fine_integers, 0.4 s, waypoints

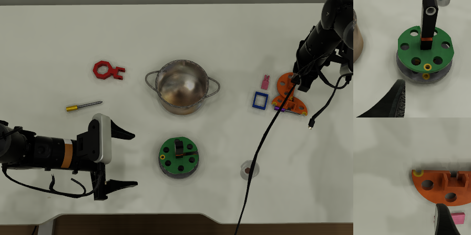R 448 -279 73, -3 9 -100, -96 28 6, 39. L 214 101 114, 10 -82 -57, -99 -12 0, 92. Camera 6 -3 885, 37 1 -93, 3 -100 0
44826,-27856,7323,-18626,24878,1454,3884,21400,10134,11434,17528,-15549,9139,9249

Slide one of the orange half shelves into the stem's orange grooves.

44381,-27834,2862,-18675,24954,1403,3938,21398,10110,11432,17530,-15544,9140,9253
